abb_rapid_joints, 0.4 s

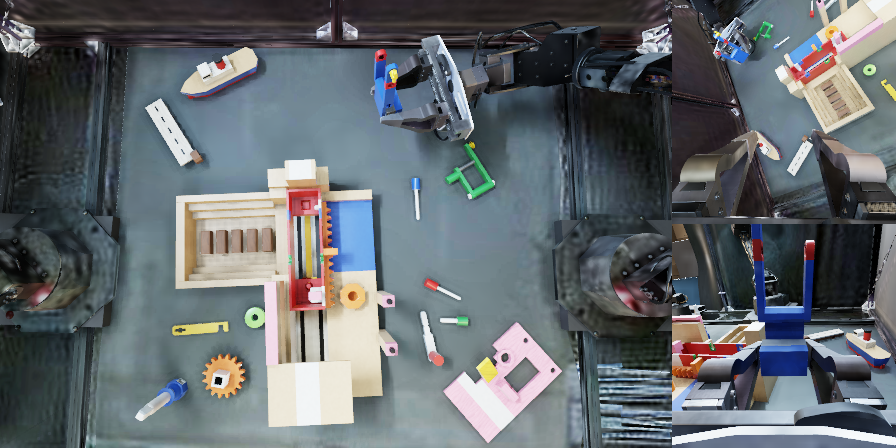R joints -58 24 29 102 79 42, 240 -73 163, -29 96 -3, 95 28 -11, 39. L joints 45 -42 9 -17 89 -110, 98 273 410, 16 -57 -81, -82 37 -43, 52. Camera 0 1 699, 12 0 -99, 1 -100 0
T_ROB_R: MoveAbsJ [-57.9,23.9,29.1,102.2,79.3,41.9], vmax, fine, tool0;
T_ROB_R: g_MoveTo 39.4;
T_ROB_L: MoveAbsJ [45.2,-41.8,9.4,-16.9,89.2,-110.4], vmax, fine, tool0;
T_ROB_L: g_MoveTo 51.6;

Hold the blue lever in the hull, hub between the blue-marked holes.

T_ROB_R: MoveAbsJ [-58.4,26.0,29.3,103.3,80.1,40.1], vmax, fine, tool0;
T_ROB_R: g_MoveTo 0.0;
T_ROB_L: MoveAbsJ [44.4,-40.1,9.6,-17.3,89.3,-109.7], vmax, fine, tool0;
T_ROB_L: g_MoveTo 50.5;
